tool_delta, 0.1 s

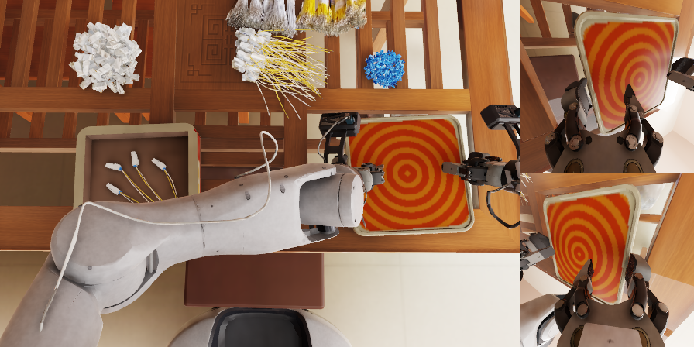R 386 848 197, -45 83 34, 89 42 15, 60. L 200 849 190, 42 83 37, 90 -43 -8, 60. Camera 878, 0 98 21, 100 0 0

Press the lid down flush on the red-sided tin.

R503484495501499499499 L502512493499500500501
